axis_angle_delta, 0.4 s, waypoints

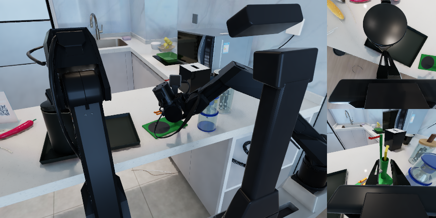R 419 -18 160, 88 -46 -10, -46 -89 0, 28. L 392 380 209, 53 20 -82, 36 -93 1, 0. Camera -278 333 533, 80 -34 -49, -39 -92 0

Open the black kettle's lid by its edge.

right gripper: 2.8
left position: 0.6 0.3 -0.7; rotation: -0.34 0.94 -0.06 10.7
